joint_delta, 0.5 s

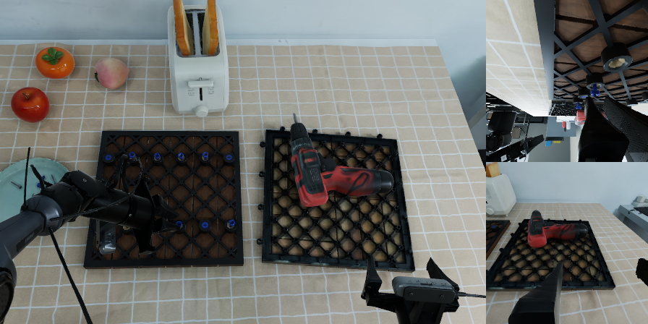R joints -3 0 1 -15 26 11, 168 -331 135, 91 -15 -38, -14 -99 6, 100. L joints -14 103 -52 -60 45 -68, 293 78 67, 5 -65 -76, 100 9 -1, 18. Camera -3 13 863, 47 -9 -88, -7 -100 7

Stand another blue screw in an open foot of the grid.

L526434476675511710501
